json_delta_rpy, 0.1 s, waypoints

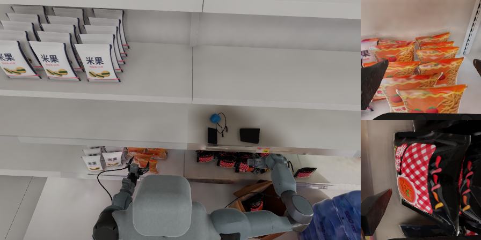R 469 -542 226, 30 16 -94, 95 3 31, 99. L 413 199 385, 95 -17 -27, -18 -98 1, 101. Camera -82 -36 1602, 55 0 -84, 4 -100 2

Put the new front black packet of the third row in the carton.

{"right": {"position": {"x": 1.9, "y": -2.4, "z": -10.0}, "rotation": {"roll": -0.9, "pitch": -2.9, "yaw": 1.0}, "grip": 0.99}}
